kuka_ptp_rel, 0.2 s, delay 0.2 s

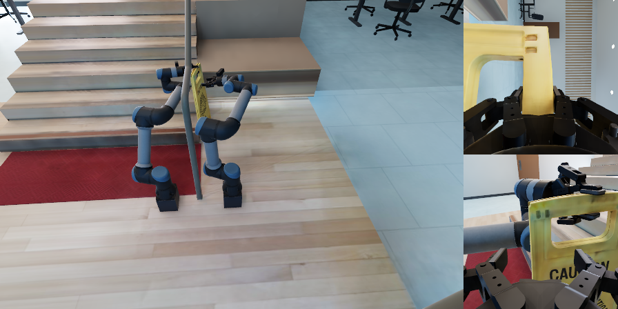R joints -204 -96 85 -72 -13 -94, 548 -81 758, 37 90 -22, 92 -39 -6, 85. L joints -194 -58 57 -179 -154 -90, 677 -20 795, 19 -98 0, -1 0 100, 34. Camera -1159 -170 1700, 70 -5 -71, -7 -100 0

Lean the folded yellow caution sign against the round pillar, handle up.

R: PTP_REL {A1 -0.02, A2 -0.01, A3 0.00, A4 0.08, A5 -0.02, A6 -0.04}
L: PTP_REL {A1 -0.02, A2 -0.06, A3 0.16, A4 -0.10, A5 0.02, A6 0.00}
L: GRIP(0.2)
